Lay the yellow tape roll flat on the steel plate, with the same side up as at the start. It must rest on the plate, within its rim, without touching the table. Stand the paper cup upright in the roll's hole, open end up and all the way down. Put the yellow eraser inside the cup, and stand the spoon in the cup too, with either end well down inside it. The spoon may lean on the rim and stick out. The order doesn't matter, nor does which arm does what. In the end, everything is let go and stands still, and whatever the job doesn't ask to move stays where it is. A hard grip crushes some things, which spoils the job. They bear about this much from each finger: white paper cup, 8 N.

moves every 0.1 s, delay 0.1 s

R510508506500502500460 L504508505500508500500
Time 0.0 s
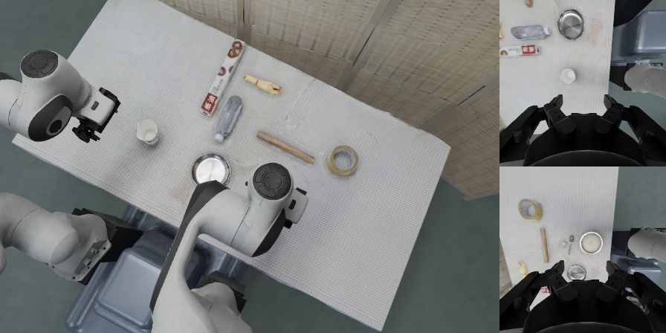C576 R514741282499600502455502411085e459659175 L402744337500600499454499411085e348659233

R521515513500503500460 L507516510500517500500
R531523518500505500460 L510525514500524500500
R538530521498505500469 L511532517499527501500
R541532523497506501478 L511536518499528501500
R542532524497505500488 L511537518499529502500
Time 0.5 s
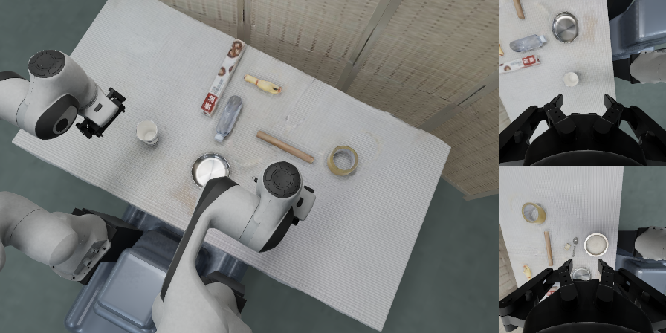C576 R520745286500600504452504413047e462656181 L405748341501600500436501423085e348657238

R543531525497505500500 L511536518499529502500
R543531525497505500500 L511535518500530502500
R543531525497505500500 L511534518500530501500
R544531525497505500500 L511533519500530501500
R544531525497505499500 L510533519499530501500
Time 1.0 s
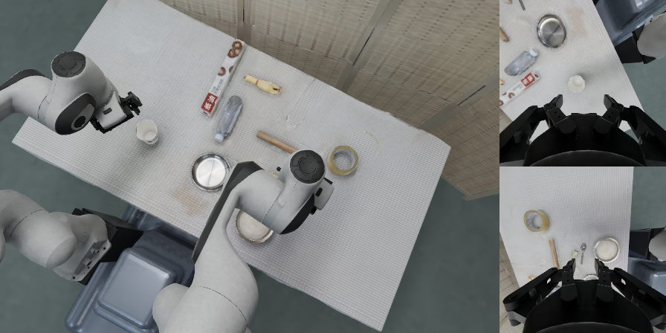C576 R532755294499600503446502416040e471651198 L410759347501600500413501450085e352653250

R544531525497505499500 L510533520500530502500
R543532525498505499500 L511533521500529502500
R543532525498505499500 L512533522500529502500
R543532525498506499500 L512533522500530502500
R543532525498506500500 L512533522500530502500
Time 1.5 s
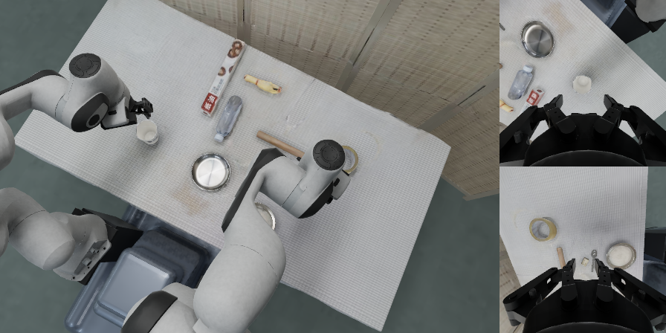C576 R546765301500600503441502419040e482651213 L414769352502600500401502484085e358651262

R542532526498506500500 L512534522500530502500
R542533526498506500500 L512534521499529502500
R541533527499507500500 L511535521499529502500
R541534528499507501500 L512536520499529501500
R540534528500507501500 L512537518499529500500
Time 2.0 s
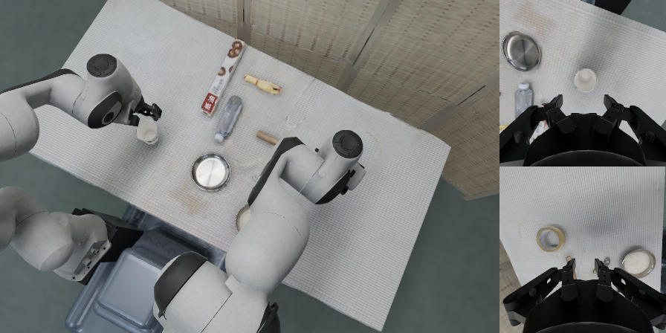C576 R559774308501600501437501422040e492655228 L417779358500600501402500521085e366651273

R540535528500508501500 L511538516499529500500
R539536527500507501500 L508536513499521500500
R536535525500507501500 L506532510499514500500
R529529521500506500500 L504525507499508500500
R524527519500505500500 L504517505499504500500
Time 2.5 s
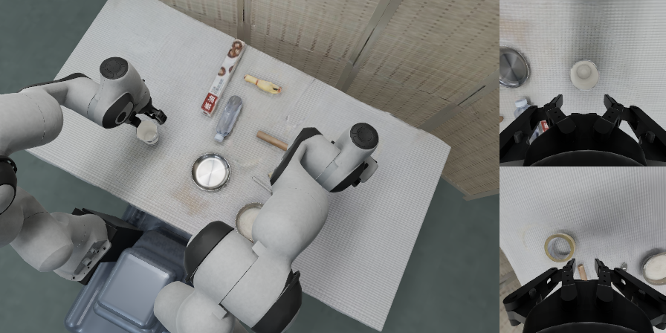C576 R571784315500600500432500427040e501662240 L420790362500600500412500547085e375653282

R519524516500505500500 L503510504
R516521514501505501500 L503506503
R514519512501505501500 L503505503
R512516509501504500500 L503505502
R510515508501503500500 L502505502
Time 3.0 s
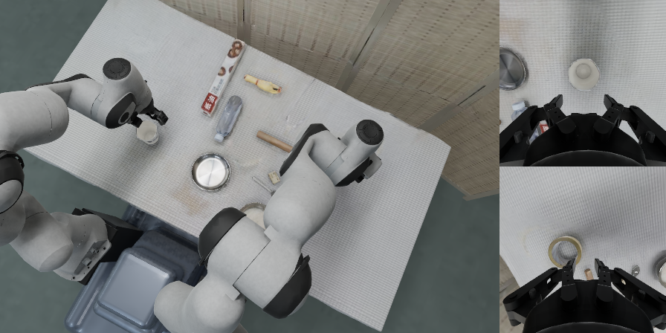C576 R576791319500600499430499429040e506667246 L420792362500600500413500549085e377654284

R507515507 L502505502
R506515506 L502505502
R506516505 L502506502
R505515505 L502506501
R505513505 L502505501
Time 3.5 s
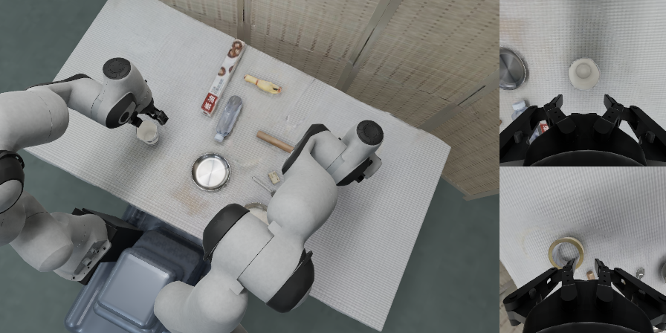C576 R577794320500600499429499429040e508669248 L420792362500600500413500549085e377654284

R505510505 L502505502
R505507505 L502504502
R504506505 L501504502
R504506505 L501504502
R504506504 L501504501
R504506504 L501504501
R504506504 L501504501
R503506504 L501504501
R503506504 L501504501
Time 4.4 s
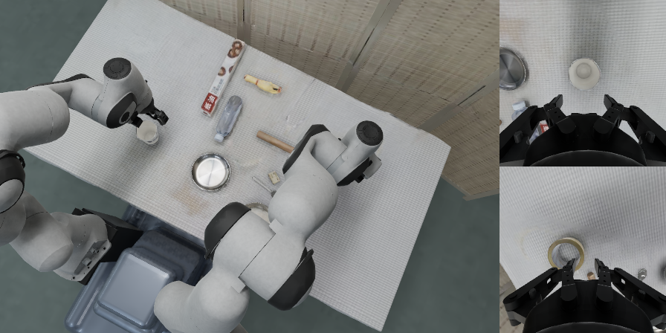C576 R578795320500600499429499429040e508669249 L420792362500600500413500549085e377654285

R503506504 L501504502
R503505504 L501503502
R503505503 L500502501
R503504503
R502504503
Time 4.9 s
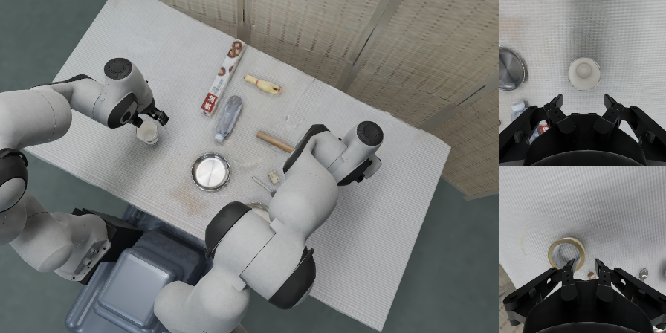C576 R578796320500600499429500430040e508670249 L420793363500600500413500549085e378654285

R502504503
R502504503
R502504503
R502504503
R502504503
R502503502
R501502501
hold
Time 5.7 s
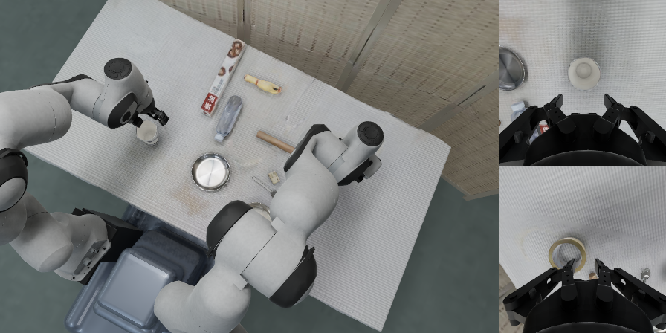C576 R578797321500600500428500430040e509670250 L420793363500600500413500549085e378654286

hold
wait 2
R500510501 L499514499
R500520502 L498527497
R500526502 L495537492
R500526501 L493541487
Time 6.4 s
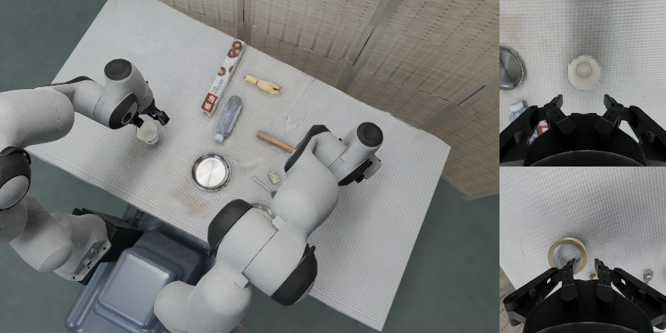C576 R579799321500600500428500431040e510671251 L420796363501600500413501549085e380655287

R499520502 L494533486
R500515502 L493523484
R500510503 L493514483
R500507503 L494507485
R499507503 L494503484
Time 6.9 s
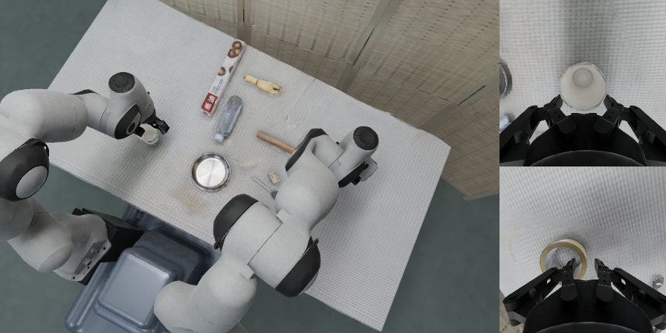C576 R579807321500600500428500431040e512675254 L418807359500600500413500549085e385658292

R499508502 L494500485
R499509502 L495499484
R499507502 L495497484
R499504502 L495495484
R500502502 L495494483
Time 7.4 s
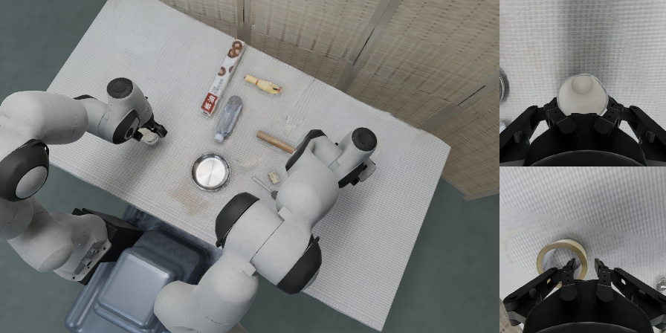C576 R579809321500600500428500431040e512676255 L416809356499600499413500549085e385658292

R500500502 L496494484
R499499502 L497494487
R499500502 L498494489
R499500502 L499494491
R499500501 L499494492
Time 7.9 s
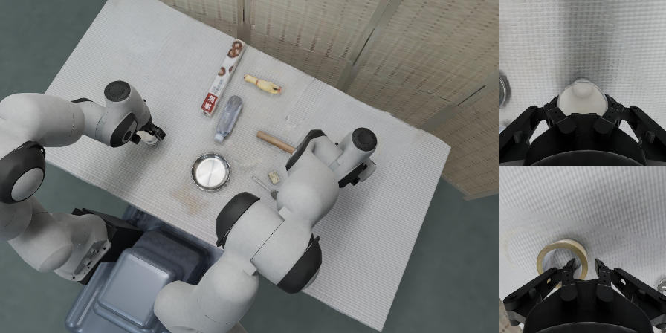C576 R579810321500600500427500431040e513676255 L415809354499600499413500549085e384657291

L499494492
L499495492
R498500501 L499495493
R498500502 L499496494
R498500501 L499497495
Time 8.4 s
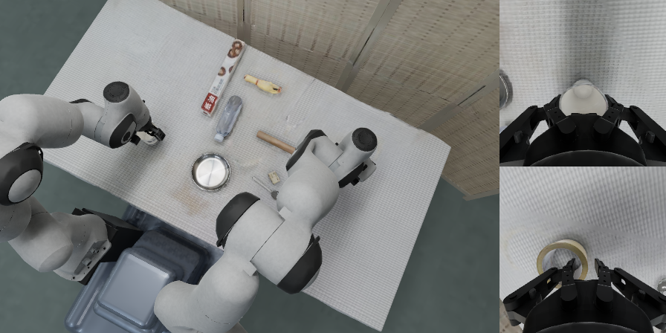C576 R579810321500600500427500431040e513676255 L415808353500600499413500549085e383657290

L499497496
L499497496
L499497496
L499497496
L499497496
L499497496
L499498497
L498499499
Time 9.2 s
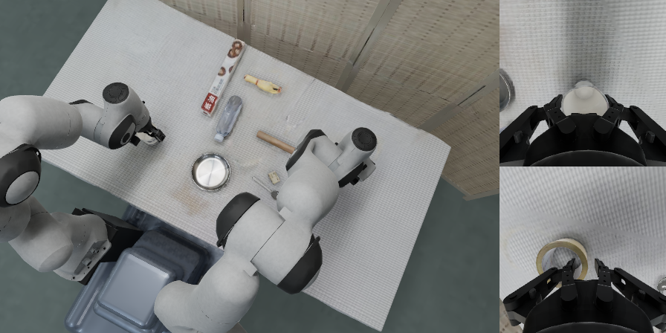C576 R579810321500600500428500431040e513676255 L415808352500600499413501549085e382656289

hold
hold
hold
hold
R500500500500500500460 L499500501500500501485
R500500500500500500460 L499500501500500501485
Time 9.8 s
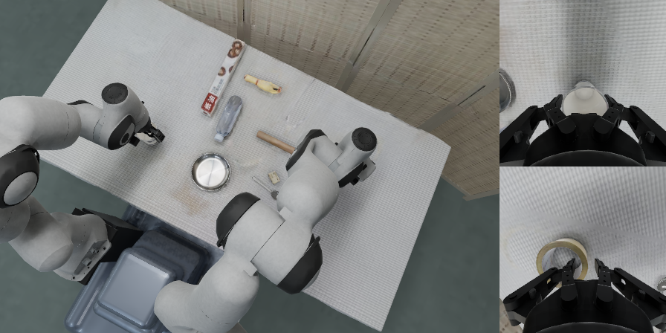C576 R579810321500600500428500431038e513676255 L414808352501600500413501549084e382656289

R500500500500500500463 L500500500500500501487
R500500500500500500473
R500500500500500500483
R500500499500500500488
R500500499500500500488
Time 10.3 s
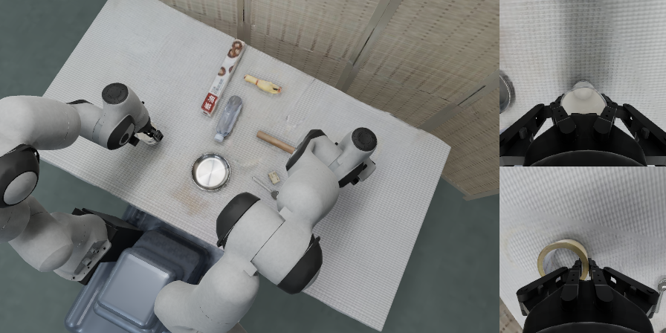C576 R579810322500600500428500431012e513676255 L414808352500600500414500550070e382656289

R500500499500500500488
hold
hold
hold
hold
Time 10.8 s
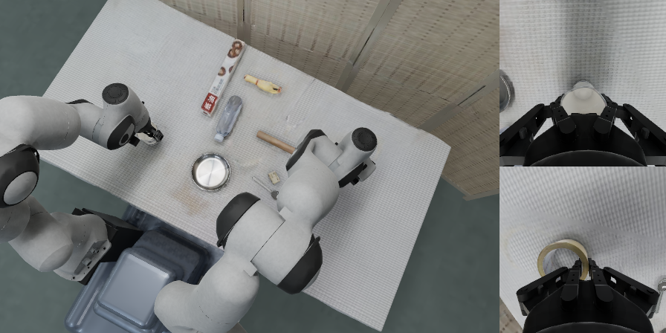C576 R579810321500600500428500431012e513676254 L414808352500600500413500550070e382656289

R499493500
R499486500
R497476499
R495466499
R484458498
R473454494
R460459492
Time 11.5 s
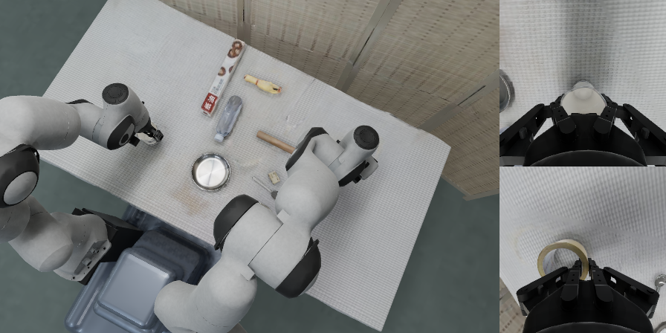C576 R579804323501600502428502431012e511674253 L414808352500600500413500549070e382656289

R450465490
R444474488497502501490
R442480486497502501490
R443485485497502500490
R446488485497502499490
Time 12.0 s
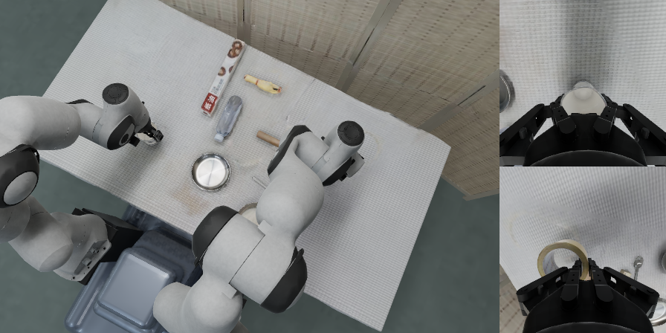C576 R563796323499600502429501430012e503666247 L414808352500600500413500550070e382656289

R448489486497502498490
R450490487498502497490
R450490488499502497490
R451491488499502497490
R451491488499502497490
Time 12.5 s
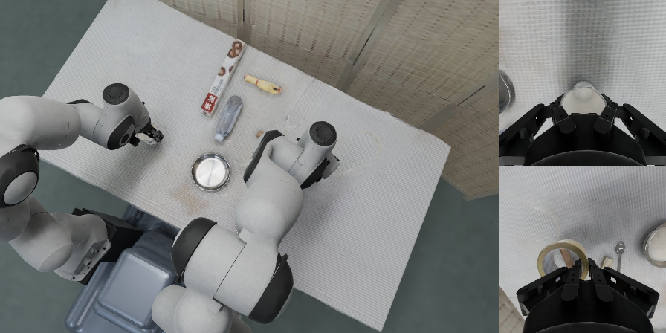C576 R545795321497600500429498430012e496661242 L414808352500600500413500550070e382656289

R451491488499502497490
R451491488500502497490
R451491488500502496490
R452491488500501496490
R452491489500501497490
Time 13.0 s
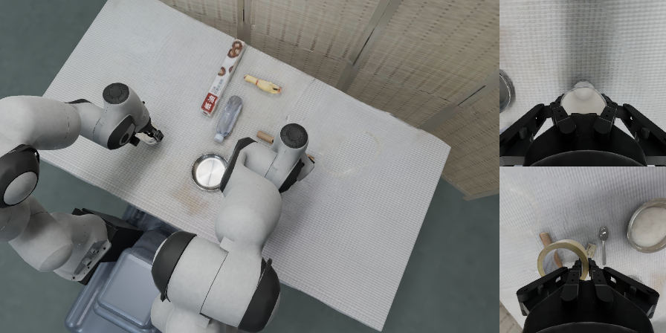C576 R527795319497600500429498430012e490657238 L415808352500600500413500550070e382656289

R452491489500502497490
R453492489500502497490
R453492489500502497490
R453492489500502497490
R454492490500502497490
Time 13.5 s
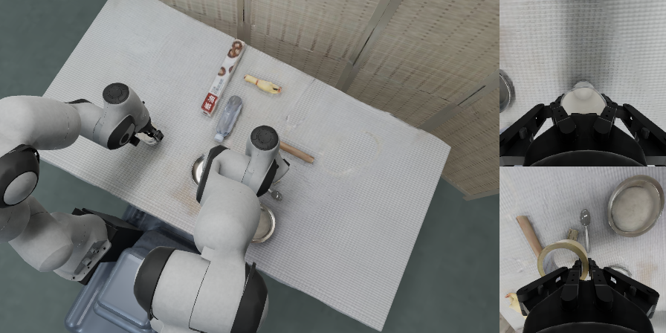C576 R509794317497600500429498430012e484655234 L414808352500600500413500550070e382656289

R454493490500502497490
R454493490500501496490
R454493490501501496490
R454494490501502497490
R455494490501502497490
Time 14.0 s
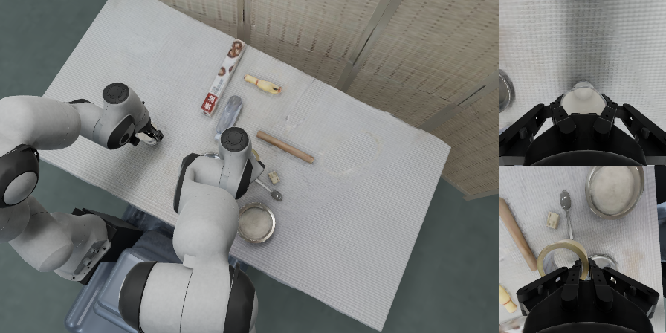C576 R491794315497600499429498430012e479654230 L414808352500600500413500550070e382656289

R455494490501502497490
R455495491501502497490
R455497491501502497490
R459499492501502497490
R469499493501502498490
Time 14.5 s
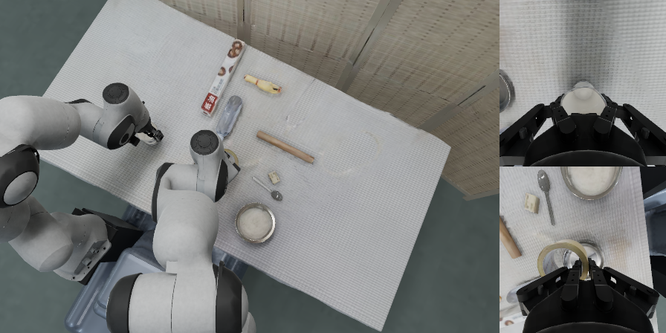C576 R473794314498600499429498430012e476653228 L414808352500600500413500550070e382656289

R476501493501502498490
R482503494501502498490
R485505495501502498490
R486506496500502498490
R488506497500502498490
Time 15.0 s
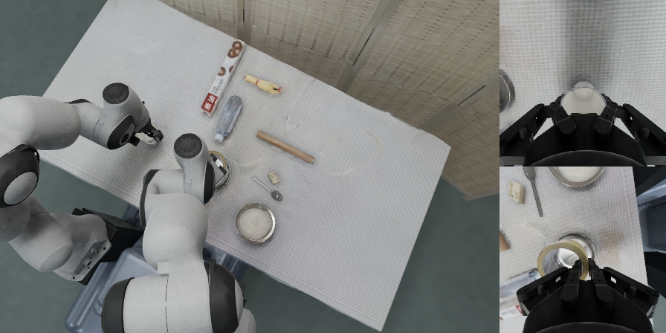C576 R464795312498600500429498430012e474653228 L414808352500600500413500550070e382656289

R492507498500502498490
R495509499500502498490
R497510499500502497490
R497512499500502497490
R497511499
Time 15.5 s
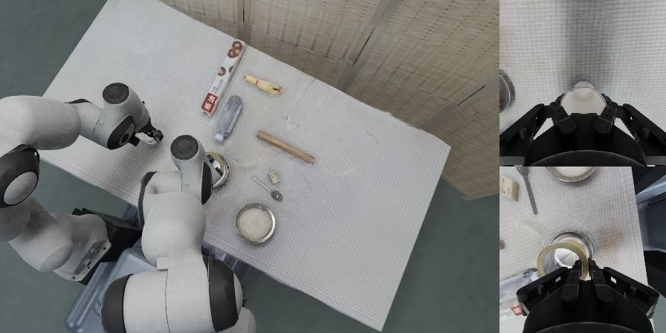C576 R462798312498600500429498430012e474654230 L414808352500600500413500550070e382656289

R497508499
R498505499
R498502500
R498501500
hold
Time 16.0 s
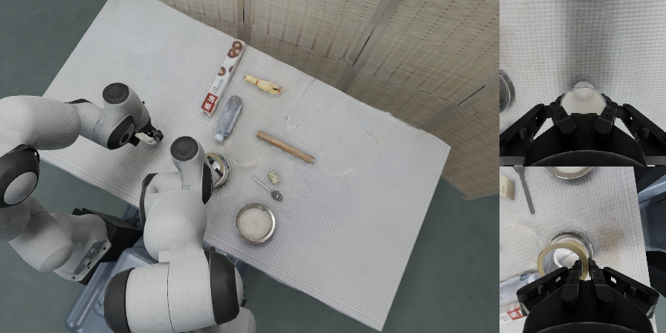C576 R462800311498600499428498430012e474654232 L414808352500600500413500550070e382656289

hold
hold
hold
hold
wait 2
R502501500
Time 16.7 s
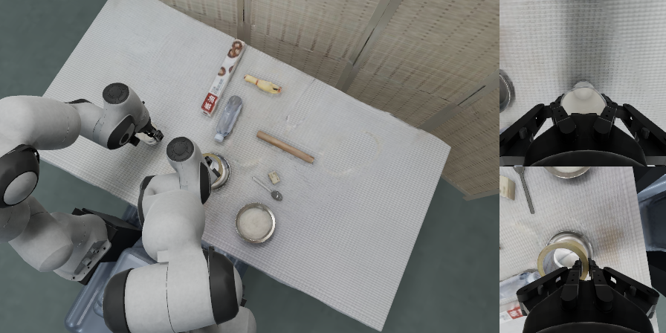C576 R461800311500600500428500431012e474654233 L414808352500600500413500550070e382656289

R503500500
hold
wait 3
R500507500
R500513500
R500514500
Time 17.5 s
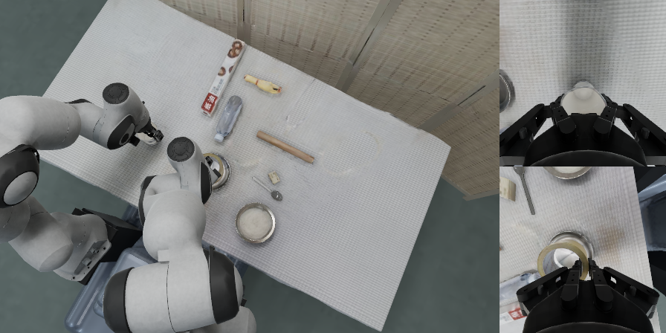C576 R461800312500600500427500431012e474655233 L414808352500600500413500550070e382656289

R500515500
R500514500
R500510501
R500509501
R499509502
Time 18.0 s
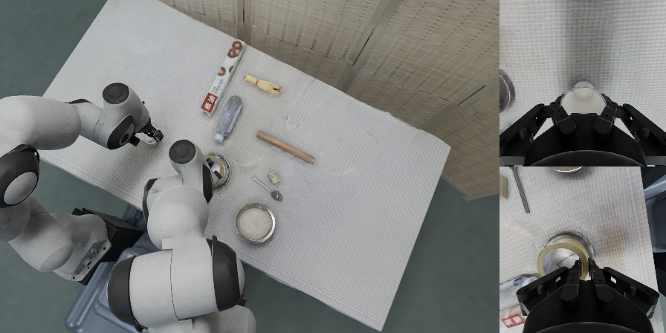C576 R462805311500600500428500431012e474656238 L414808352500600500413500550070e382656289

R499507502
R499508502
R500509502
R500508502
R500505503
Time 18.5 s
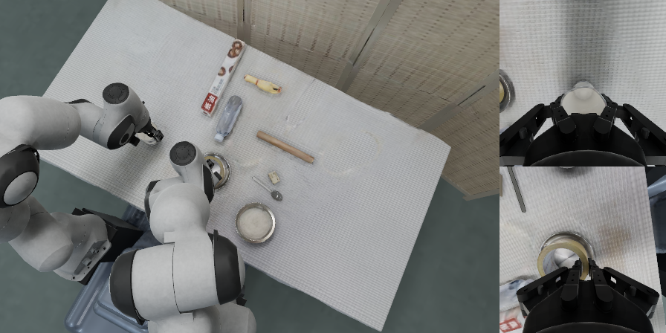C576 R462808311500600500428500431012e475657240 L414808352500600500413500550070e382656289

R500503503
R499501503
R499500503
R499500503
R500500503
R500500503
R500500503
R500500503
R500500503
R500500503
R500500503
R500501502
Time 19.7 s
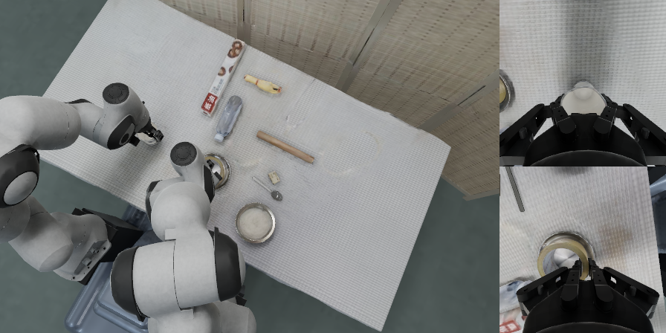C576 R462809311500600500428500431012e475658241 L414808352500600500413500550070e382656289

hold
hold
hold
hold
hold
R500500499500500500524
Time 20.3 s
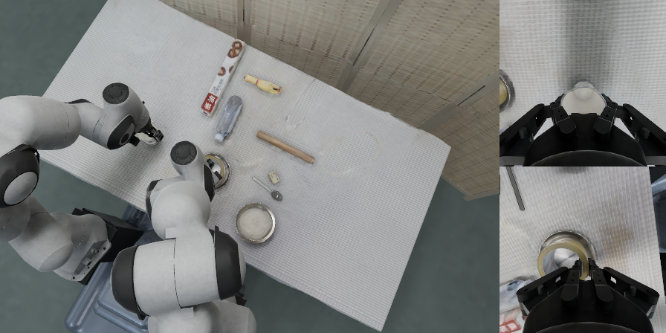C576 R462809312500600500427500431012e475658242 L414808352500600500413500550070e382656289

R500500499500500500524
R500500499500500500523
R500500499500500500514
R500500499500500500505
hold
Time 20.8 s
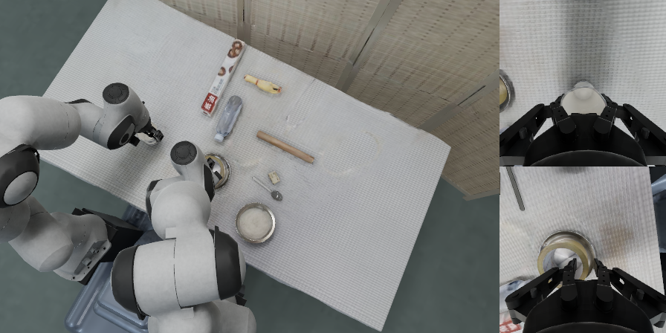C576 R462809312500600500427500431036e475658241 L414808352500600500413500550070e382656289

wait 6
R500494499
R500487499
R500481499
R500475499
R501470496 L500493500
R502467494 L500487500
R509464491 L504478498
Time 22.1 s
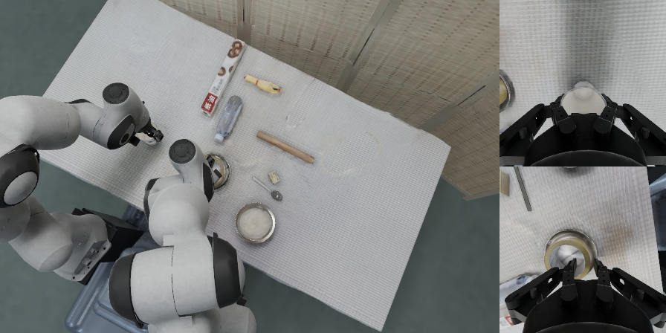C576 R462804313501600502427502432036e474656237 L414808352500600500413500550070e381656289

R517462488498501501500 L507470495500501500500
R527463485498502501500 L516465489501504499500
R534464482498503501500 L522463483501507499500
R538467480498504501500 L528465478501509500500
R540470479498504502500 L531469474501510500500
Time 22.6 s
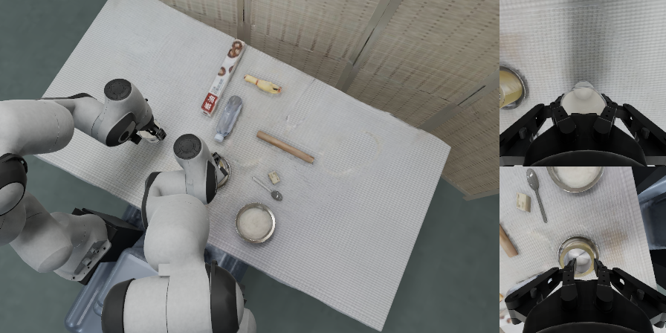C576 R469793313502600501424502435036e474653227 L420800351500600499416501554070e378654284

R539473478498504502500 L533473473501510500500
R539475478499504502500 L533477474501510501500
R538476479499504502500 L532479475501510501500
R537476479499503503500 L532480476501510501500
R537476479499503503500 L533480477501510501500
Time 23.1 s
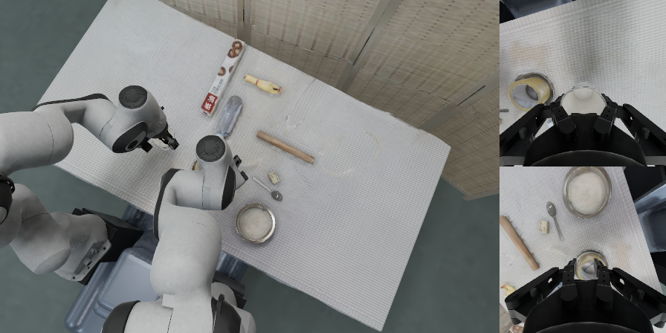C576 R485785309503600501419503441036e475651216 L434792341501600499424501565070e375652277

R537476479499503503500 L533480478501510501500
R536477479499504503500 L533480478501510501500
R535477479499503503500 L533480478501510501500
R535477480498503503500 L533481477501510501500
R536477480498503502500 L533481477501509501500
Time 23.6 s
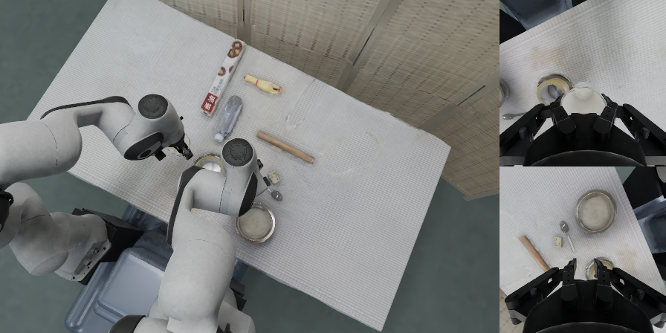C576 R500778304502600501415502447036e475650209 L448787333501600499435501576070e376652274

R537476482499503502500 L534483477501509501500
R538476483499502502500 L534485478501509501500
R537476484499502501500 L534491479500509501500
R534477485498501501500 L532497481500508501500
R526481487498500501500 L525501486500506501500
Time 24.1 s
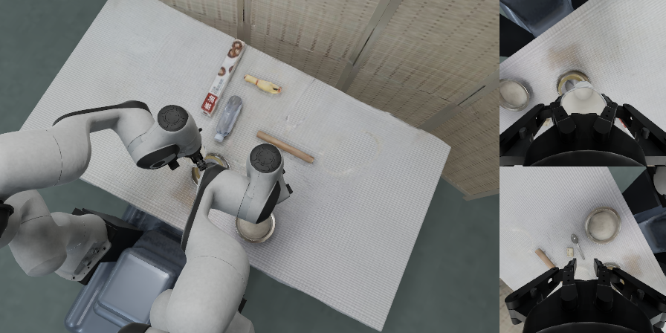C576 R515772300501600502411502454036e475650204 L461781324501600500445501584070e378652273

R515486490 L519508490500505501500
R506491493498498502500 L514512494500505501500
R500494494498497502500 L511514496500504501500
R498495494498497502500 L510513498500504500500
R498495494498497502500 L509509500501504500500
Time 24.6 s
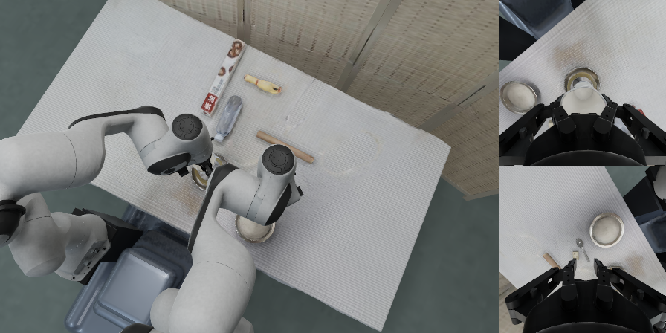C576 R520769299502600502410502456036e475651203 L467784319499600499451501587070e383653274

R498495494498497502500 L507508502501503499500
R498495494498497502500 L506508503502502499500
R498495494498497502500 L505509504502502498500
R499494496499497502500 L504510503502502498500
R499495497 L503509503502502499500
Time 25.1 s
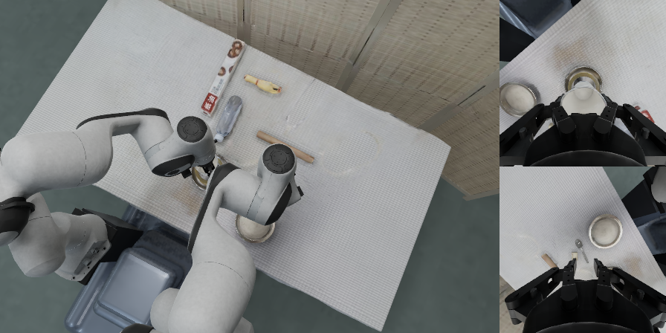C576 R520769298501600500411501455036e475651202 L469788319499600499452501588070e386654276

R499497499 L502506503
R498498499 L502503503502502499500
R498499500 L503501503502502498500
L503500503502502498500
L503500503502502498500
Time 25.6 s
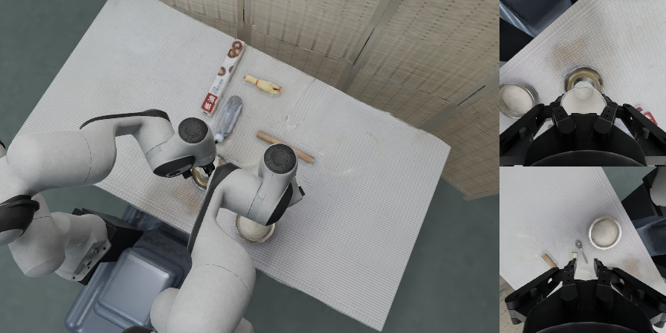C576 R520768297501600500411501454036e475651202 L469790319499600498452501588070e388655277

L502500503502502499500
L502500503502502499500
L502500503502502499500
L502500503502502499500
L502500503502502499500
L502500503
L501500503
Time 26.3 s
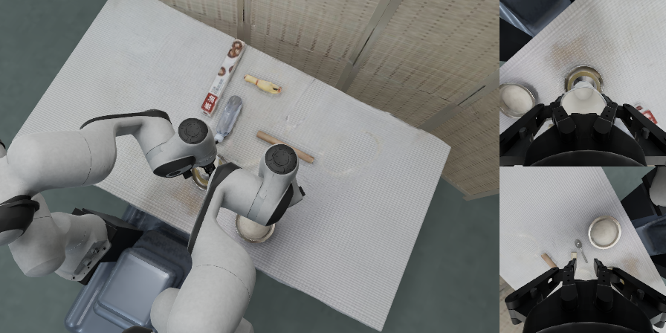C576 R520768297500600500411500454036e475651201 L470790319499600499453500588070e388655277

L500500502
L499500502
L499500502
L499500502
L499512502
L498522502
L498523501
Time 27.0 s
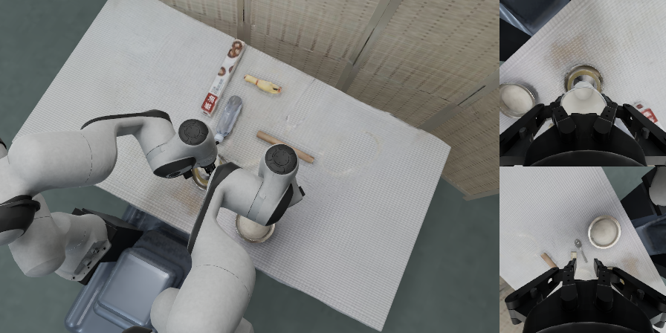C576 R520768297499600500411500454036e475651201 L470790319500600500454500589070e389655277

L497525500
L497523500
L497517501
L497514501
L497511501
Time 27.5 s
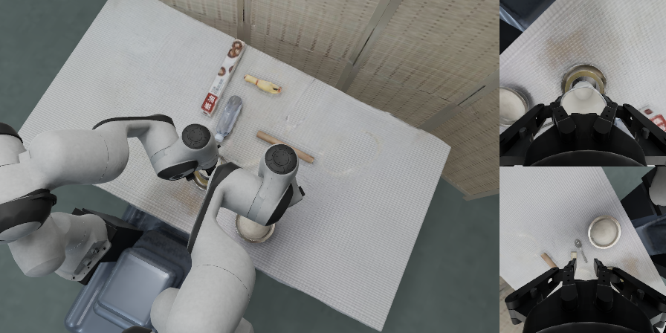C576 R520768297500600500411500454036e475651201 L470799319500600500454500589070e394658280

L497508501
L497507501
L497508501
L497507501
L497508501
